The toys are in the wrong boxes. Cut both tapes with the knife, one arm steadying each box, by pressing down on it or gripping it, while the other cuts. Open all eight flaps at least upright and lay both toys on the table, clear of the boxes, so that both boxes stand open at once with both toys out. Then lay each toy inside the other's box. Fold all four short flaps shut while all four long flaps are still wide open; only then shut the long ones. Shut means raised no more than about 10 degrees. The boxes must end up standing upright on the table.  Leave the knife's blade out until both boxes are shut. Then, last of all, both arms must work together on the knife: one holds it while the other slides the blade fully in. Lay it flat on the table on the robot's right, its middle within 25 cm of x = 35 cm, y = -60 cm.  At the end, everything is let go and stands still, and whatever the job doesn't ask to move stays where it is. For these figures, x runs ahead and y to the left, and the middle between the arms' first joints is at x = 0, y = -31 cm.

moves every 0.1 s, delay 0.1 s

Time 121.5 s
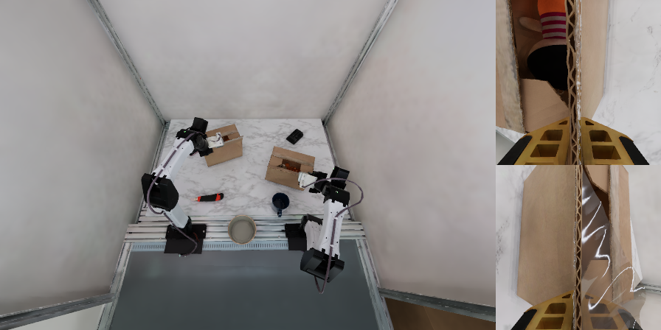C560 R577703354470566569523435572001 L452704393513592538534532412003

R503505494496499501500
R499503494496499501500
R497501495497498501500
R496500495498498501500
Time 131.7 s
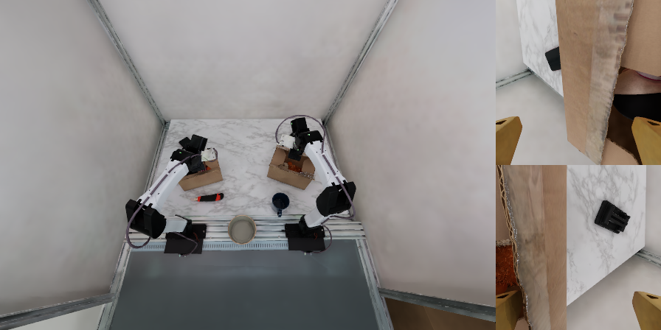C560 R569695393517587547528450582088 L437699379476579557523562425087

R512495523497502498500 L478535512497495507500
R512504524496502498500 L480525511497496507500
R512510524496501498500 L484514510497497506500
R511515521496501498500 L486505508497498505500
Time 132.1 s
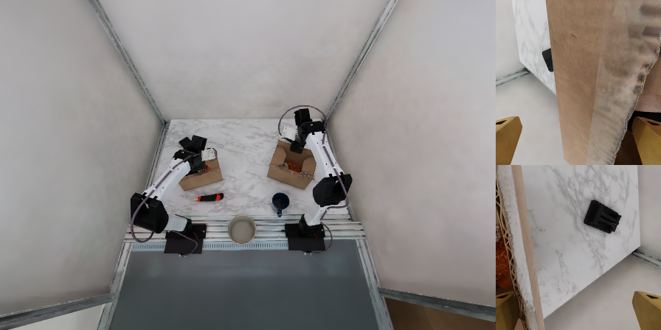C560 R572693401516588545530452583088 L434706383474578556524562425087

R510515520497501498500 L487499508497498505500
R506505511499501497500 L488492505496498505500
R503496502500501497500 L488487501493497505500
R501487491499501497500 L488484499491497505500
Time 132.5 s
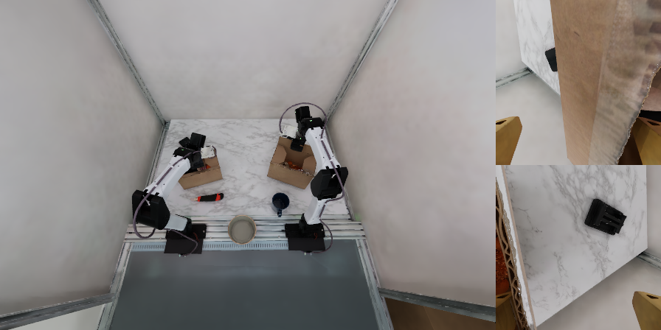C560 R573697405516590541531456585088 L433704387473578556523562425087

R500482485498501497500 L486484499490497505500
R498474485501501497500 L486486501490497505500
R496469485502501497500 L485488502489497505500
R497474489503502497500 L485491506489497504500
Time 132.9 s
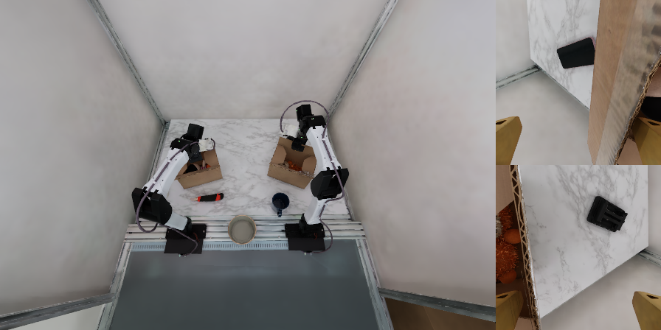C560 R574693403516591539531458586088 L432694391472578556524562425087

R497479492504502497500 L485494509488498504500
R499489493502502497500 L484501512488498504500
R501491494502502497500 L484508514487498504500
R501490496503502497500 L484517513486498504500
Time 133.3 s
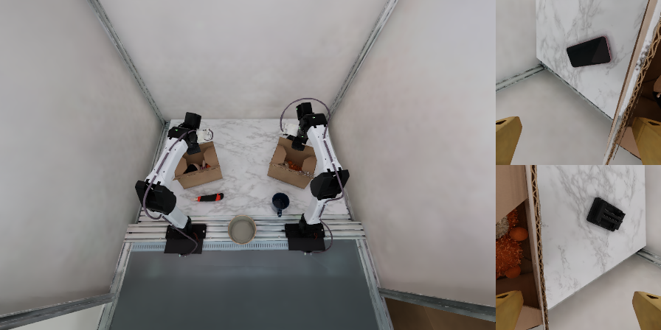C560 R573689401515591539530458586088 L430688398472580553525560424087

R500489497504502497500 L484522513486498504500
R501489498504502497500 L485526510486498504500
R502490498504502498500 L485527508486498504500
R503493499503502498500 L489518497488498504500
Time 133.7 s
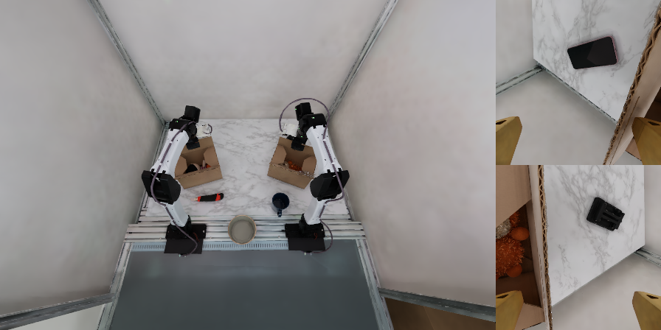C560 R572688401517590540530457585088 L428691405471583548526555421087

R503497500 L492509487490498504500
R501501501 L495501477489499504500
R500503502 L496497473489499504500
R499504501 L496495473490498504500
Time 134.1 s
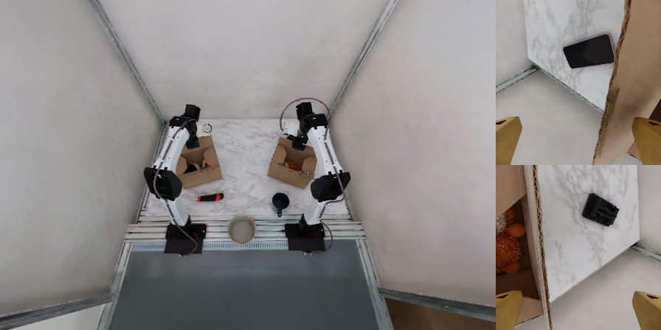C560 R573686400519589542531454584088 L427692405470585544526552418087

R499503501 L497496476491498504500
R499503501 L499494479493498503500
R499503501 L500493482495498503500
R499503501 L500494484496498503500
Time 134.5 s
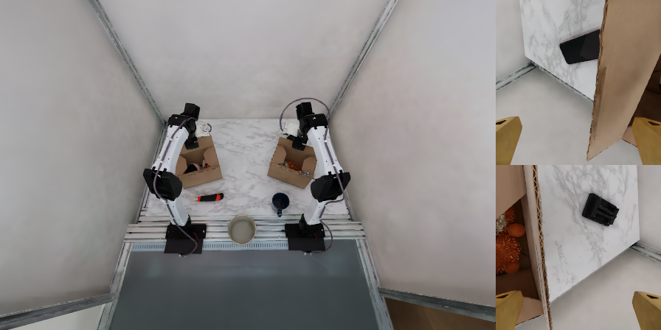C560 R573686400519589542531454584088 L427689403470586542525549417087

R499503502 L499495484496498503500
R500502502 L499493485496498503500
R500501502 L498490485497497503500
L498493486497497503500
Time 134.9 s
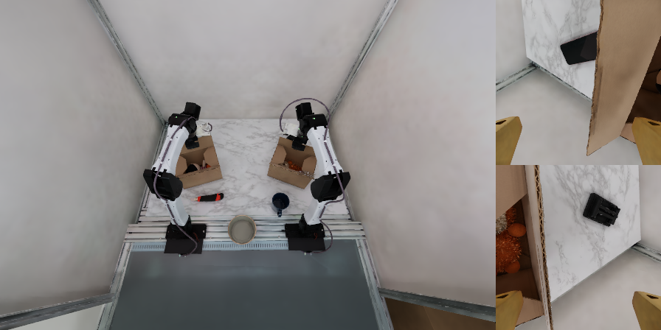C560 R573687400519589541531455584088 L429687402471586543525550417087

L496499486496497503500
L495502486495497504500
L495502486495498504500
L495502486495498504500
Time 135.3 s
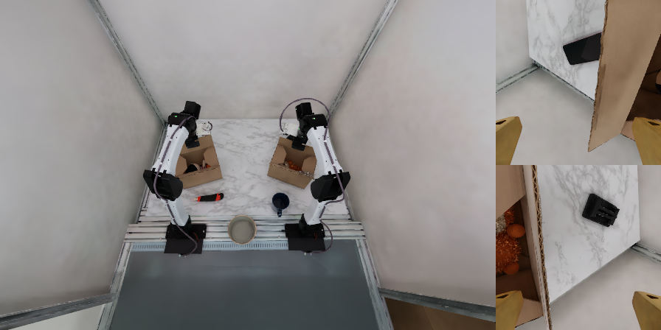C560 R573686400519589542531454584088 L429685402471585543526551418087

L495502486495498504500
L495501488496498504500
L494500491497498503500
L495499494499498503500
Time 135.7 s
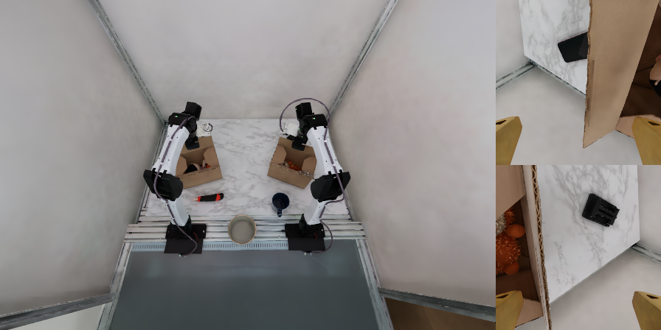C560 R573686400519589542531454584088 L429686399470586540526548416087

L496498497
L498498499
hold
hold
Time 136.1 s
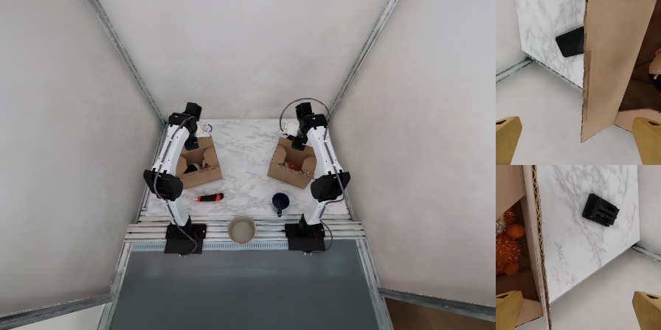C560 R573686400519589542531454584088 L428686398467586539526548416087

hold
hold
hold
hold
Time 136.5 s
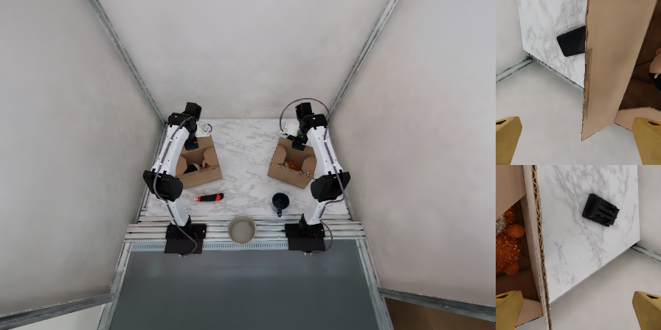C560 R573686400519589542531454584088 L428685398467586539526548416087

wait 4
R499500495499506505500 L499504496503493499500
R498500491499513511500 L498505492506485498500
R497500486498519515490 L497505490510478497500
R496499482497522518490 L496502493514474497500
R497498478496524519479 L495502494516472497500
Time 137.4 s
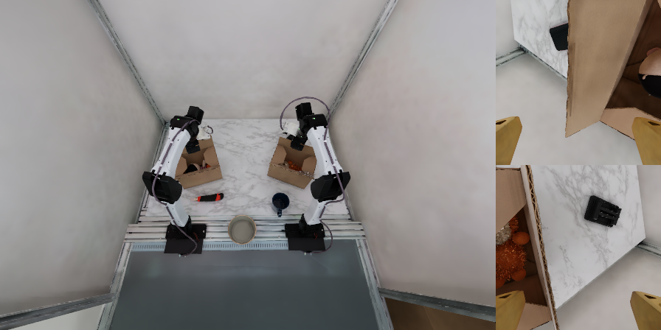C560 R571687399516590540541457580082 L428688394463585537536549421087

R498495477497525520485 L494502494516471497500
R497493475497526520470 L494503493517471497500
R496490474497526521477 L493504491518471498500
R496491472496526521465 L493505489518471498500
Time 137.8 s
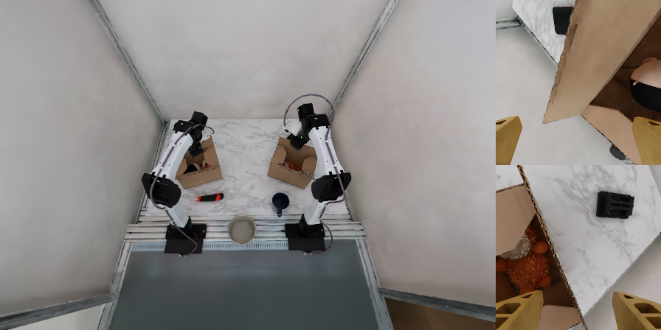C560 R571688396509593535564467570049 L427690390455582535555557439087

R496493472495525521477 L492504489518471499500
R496497473494525521475 L491505489519471499500
R495500474493525521487 L491506488519471500500
R495502475493525521487 L490507486519471500500
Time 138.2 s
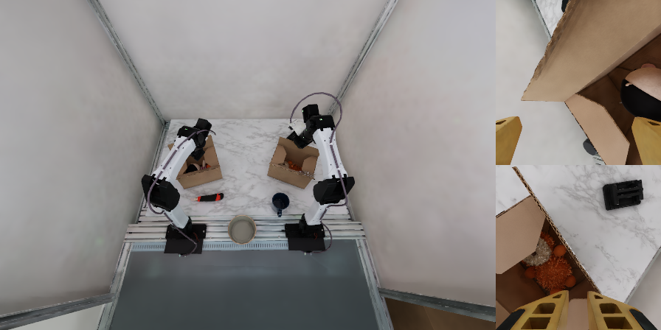C560 R570686391500595533583482553010 L426694384447578533569563463087

R495503477493525521495 L490506486519471500500
R494502478493525522500 L489507485518471500500
R494501480494525522500 L489508483518471501500
R493501482495524522500 L489509481517472501500
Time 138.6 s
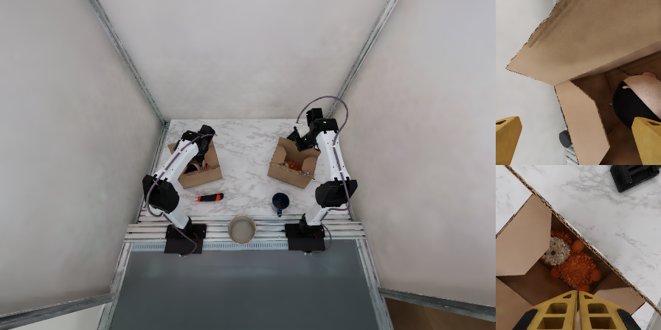C560 R569689386490596528594500533000 L425697380440574531576565493087

R493500485495524521500 L489511478516472502500
R492501492498519518500 L487512482510479504500
R491503498501515516500 L486513487505487506500
R490511504502510511500 L481515497502494506500
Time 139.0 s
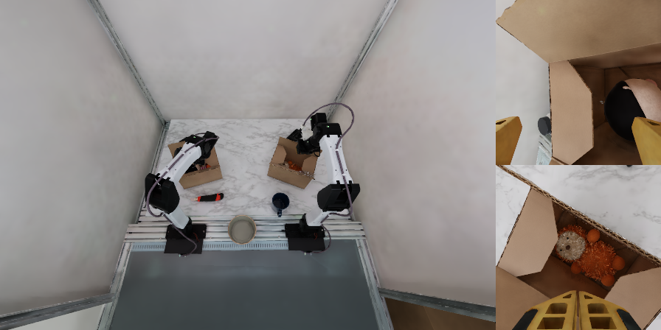C560 R568692381480595525598517513000 L423702375434570525575564520087

R489515510503507508500 L477517505502497505500
R489518512503504505500 L473517508502498504500
R488521511502503504500 L468516507500498504500
R492511513503502504500 L472506505500499504500
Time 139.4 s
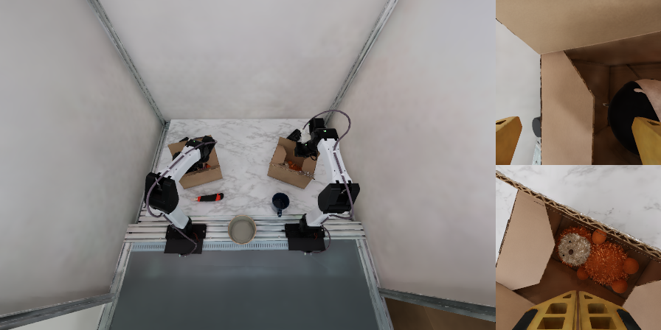C560 R567700382477594525597523505000 L418709374431569522572565522087

R494501515503501503500 L478496504500501504500
R497494518503500503500 L483487503501501503500
R499494518501500503500 L484485501
R501494522 L485482500501499501500
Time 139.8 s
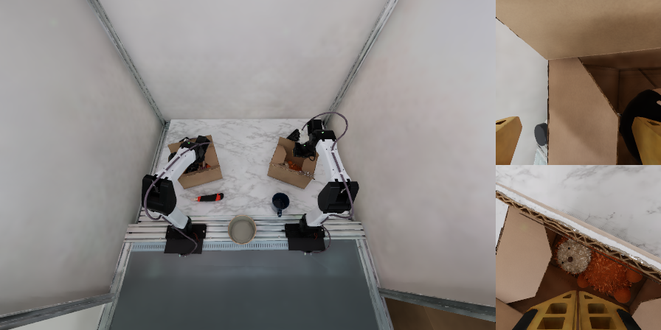C560 R566702384476593527597523505000 L413709374431569522572565523087

R503495523 L487478500502498498500
R506497524 L487473499504497496500
R509500525 L487468497504497493500
R509503524 L484468494504497492500
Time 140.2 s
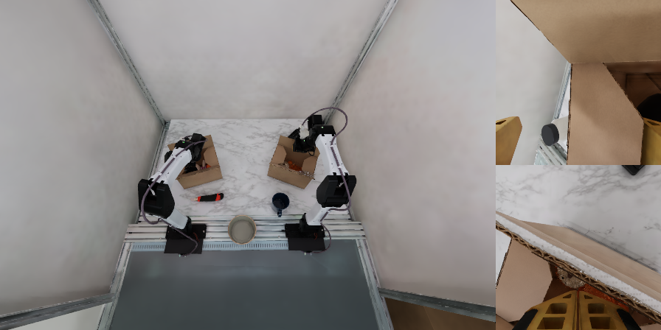C560 R567701392475593529597524505000 L411704374432569524573562527087

R509505522 L482471491503497491500
R509507519 L480477490502498490500
R508508518 L479482489501498489500
R505501508 L478489491502499488500
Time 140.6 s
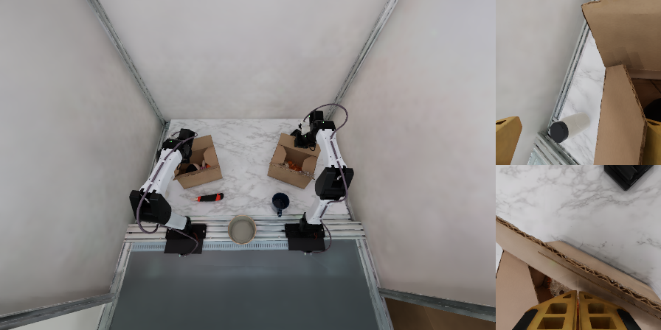C560 R570703399475593529597524505000 L405695372437573526577554535087

R502494499 L478494493504500488500
R501486488497499501500 L478501495505500487500
R500481482495499502500 L479509497506500487500
R503472483497499502500 L480515498505500489500
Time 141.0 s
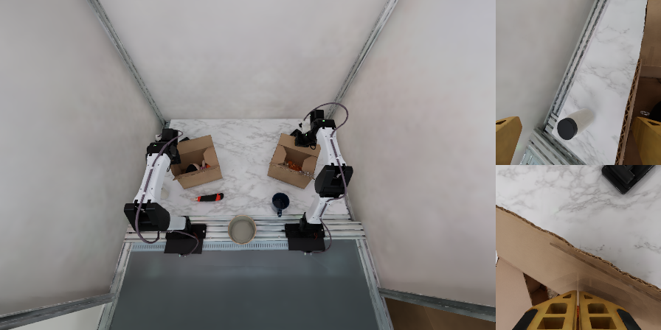C560 R571703401475593528597524505000 L397693367444578527580543541087

R505463486500499501500 L482517499505500490500
R504470489 L493508502504501493500
R501480489 L503498505502503495500
R499490489 L512490503500503497500
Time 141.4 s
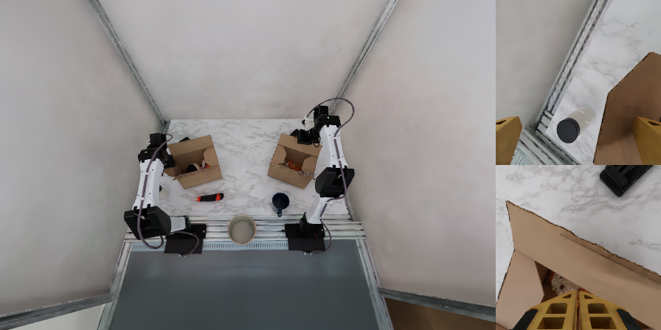C560 R573696399476593529597524505000 L392697363450582527582535545087

R499491490 L514487499498502497500
R500491492 L513486498498502498500
R500490493 L509486500500500498500
R500490495 L506487501
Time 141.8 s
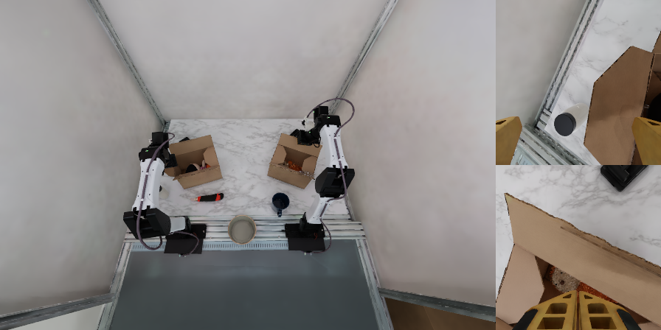C560 R573696398475593527597524505000 L396695363452583527584535543087

R500492496 L505486503502499499500
R499495497 L504485504
R499497498 L504488504502500500500
L503487505
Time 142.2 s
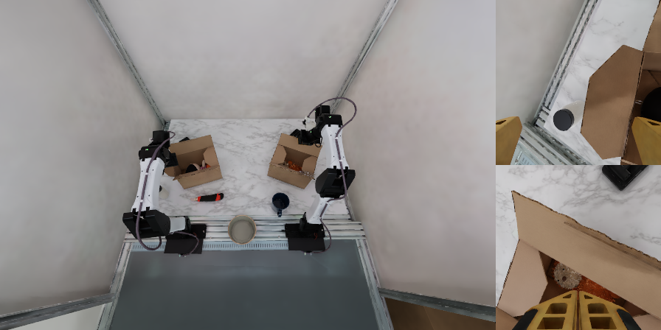C560 R573694397474593527597525506000 L398692363452583528584533543087

L503487505503500500500
L501487505
L500490504
L499491504
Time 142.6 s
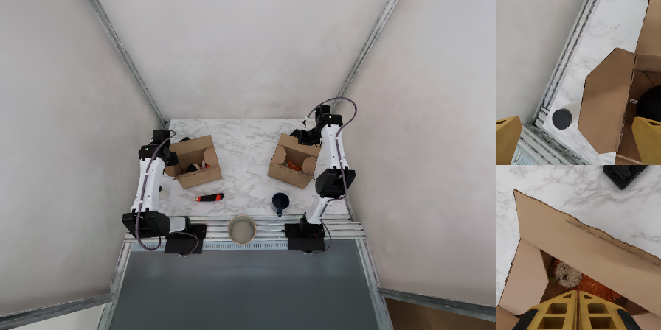C560 R572693396474593527597525506000 L399690363453583530584532543087

L499493504
L499493504
L499493504
L499493504
L499495503
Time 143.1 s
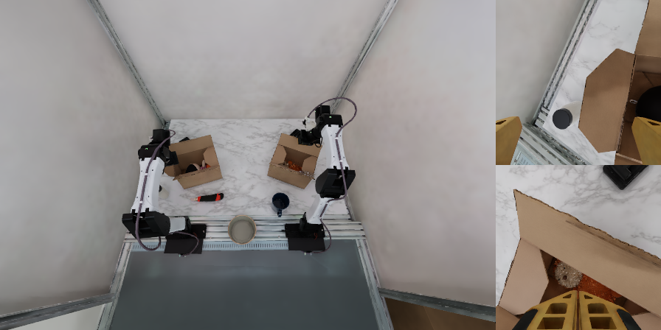C560 R572693396474593527597525506000 L399689363453583531584532544087

L499498502
hold
L499502501
L499502502
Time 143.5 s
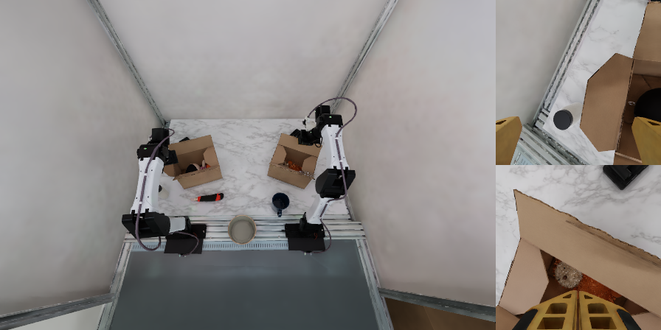C560 R572693396474593527597525506000 L399687364453582532584532544087

L499502501
L500501501
hold
hold
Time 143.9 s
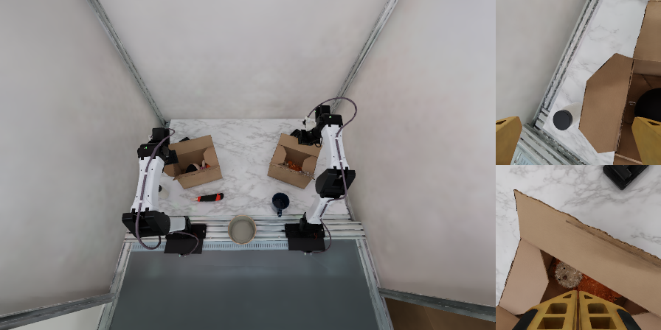C560 R572693396474593527597525506000 L399688364453582531584532544087

R491503496499505507516 L510502503500503494500
R481505492498509515516 L520505507501507486500
R473508489497513521540 L530506509501511480500
R469510491497515524534 L537508510501514475500
R468510496498516526540 L540508510501516473500
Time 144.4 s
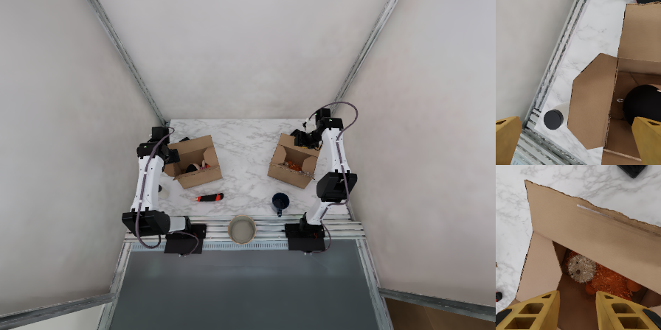C560 R568693392466590527593536498036 L403688366462586534588523541087

R467510499498517527538 L542508510501517472500
R467509499499516528531 L541508509502517472500
R466509498499515528514 L540507509502518472500
R469516496499511523500 L539507509503518471500
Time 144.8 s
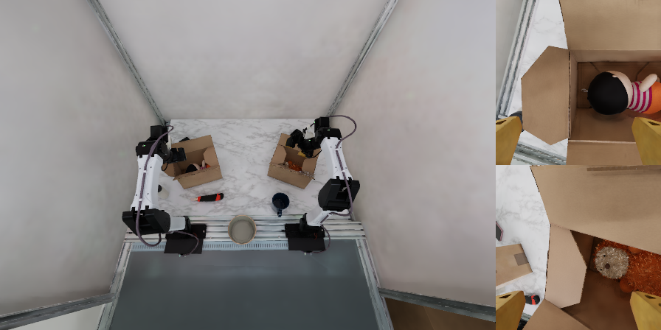C560 R561696388451581531581556481085 L413690369486591538596502529087

R472522495499507519500 L538508510503518471500
R473525503500503512500 L538509510503518471500
R473527510500501508500 L538510510504519471500
R472527514500500505500 L538511510505519470500
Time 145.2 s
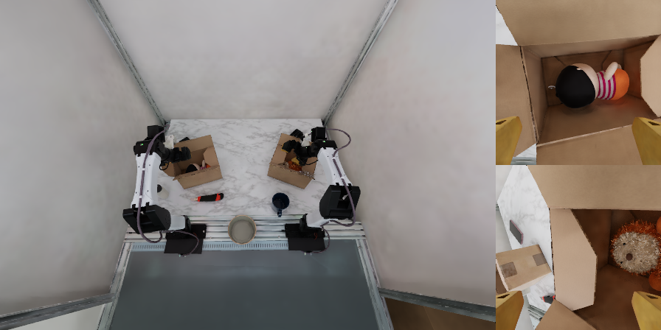C560 R555702384442574534569567474087 L422692370513591539596479517087

R472531513498500504500 L537512510505518470500
R477525511497501503500 L537511510506518470500
R481518511496501502500 L537509511507518469500
R485510510497501501500 L537508509507518469500
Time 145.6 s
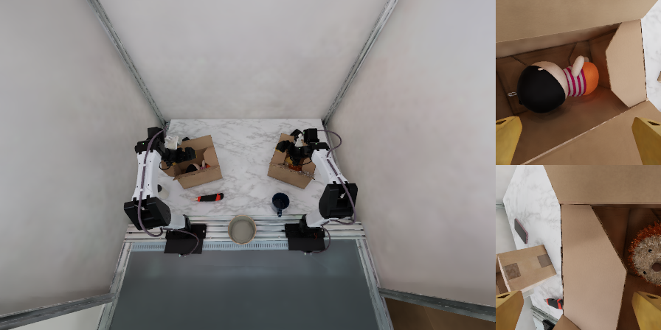C560 R548705386439571535567570475087 L430696372539585535590457505087

R487506509497501500500 L536507509508517469500
R489497510 L536507506508516469500
R492490510 L535507504508515469500
R491487508497502499500 L531510507509512475500
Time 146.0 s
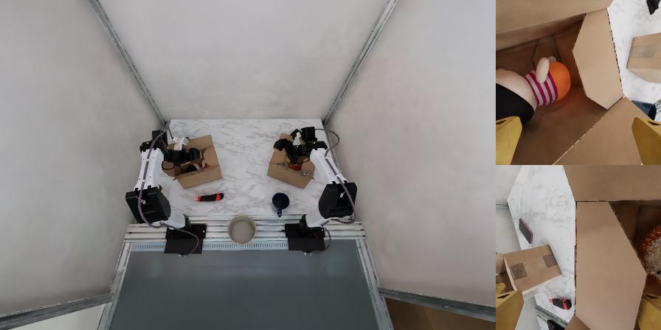C560 R545701388438570535566571476087 L439700374562573529577437493087

R490488505496501499500 L528512511510510480500
R486491504494501499500 L529512513510507486500
R485492505494501499500 L533510513509505488500
R480498507493502499500 L535512506505504490500
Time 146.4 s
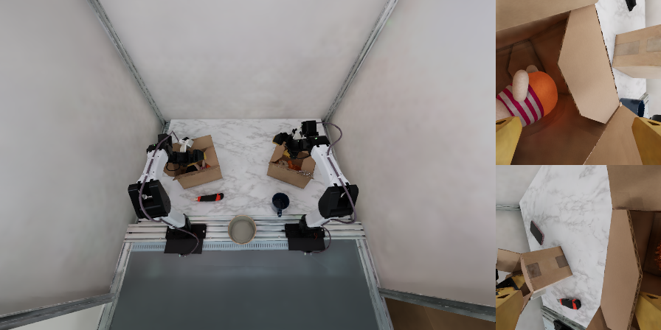C560 R542691389437568538566572478087 L445706377572564528569429485087

R476503509493502499500 L534514501501504490500
R472512512493502499500 L527504500501503491500
R470519514494503499500 L521494502501502492500
R472526515495503498500 L515487502501501492500
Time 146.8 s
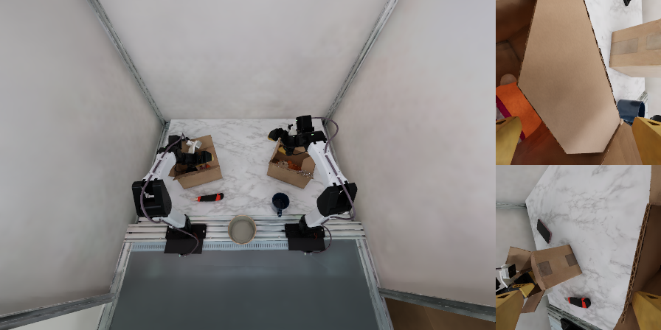C560 R535686390437568536565573478087 L453710378574562526566427483087

R474528518497503499500 L513483501501500493500
R487520517499503499500 L512475503501498492500
R498514513499503499500 L511466504501497492500
R508509505497503498500 L511459505502495492500
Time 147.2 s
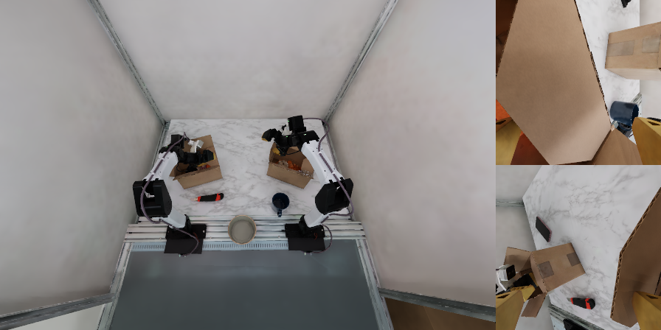C560 R529689391437569535565572476087 L456708379575561525565425488087

R513506499496503497500 L512455504502494492500
R517496497497502498500 L515455501499493492500
R522486497500502498500 L518455502498492491500
R516486498 L523458506499491491500
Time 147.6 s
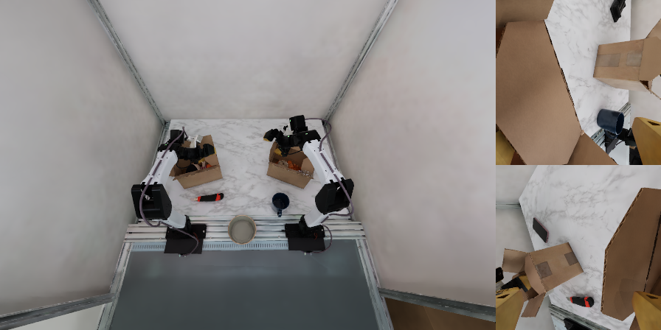C560 R532688391438571534565571472087 L458700382575559530563423495087

R507492497 L525462510501490491500
R500499497 L528468515504490491500
R499503499 L529472520507489491500
R498503500 L527483516507491493500
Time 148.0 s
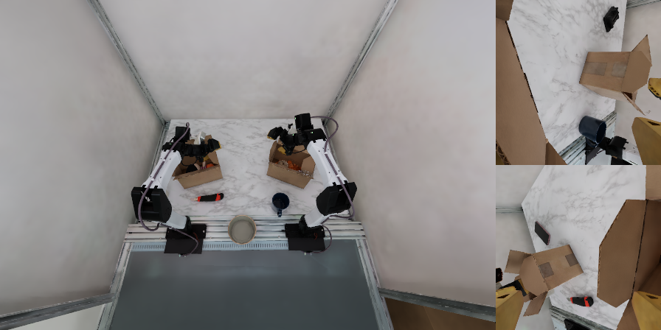C560 R536685390439571536565570472087 L466694384574559534560421506087

R498503501 L525494510506493495500
R498502502 L511495501504495496500
R498502502 L499490496503497496500
R498502502 L488484491503499496500
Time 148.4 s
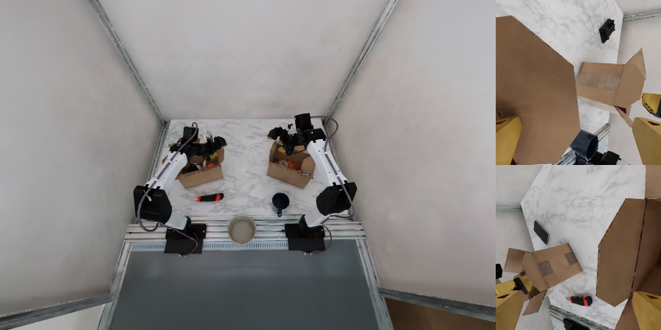C560 R536685390439571536566570473087 L472695387571558540559420511087

R499502502 L485483486502501497500
R499502502 L486486485501502497500
R499502502 L488485486502503497500
R499503501 L492482488505505497500
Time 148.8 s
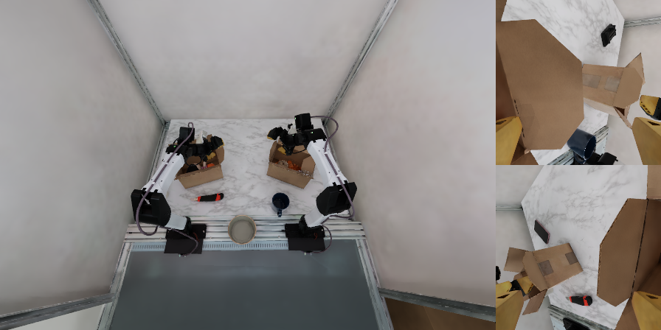C560 R536685390439570536566571474087 L468693385570559541558420515087

R499503501 L493478490507505496500
R500503502 L495474491508505495500
R500503502 L496473492509506495500
R500503502 L497472492509506495500
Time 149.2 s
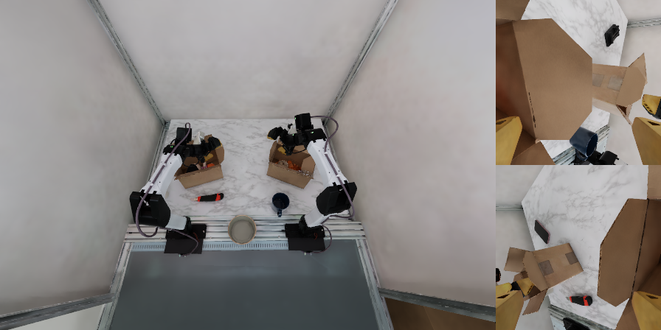C560 R536685390439570536566571474087 L465693384569560541559421516087

R500502501 L496472493509506495500
L498475493508505495500
L500477493508505495500
L502479492507506495500
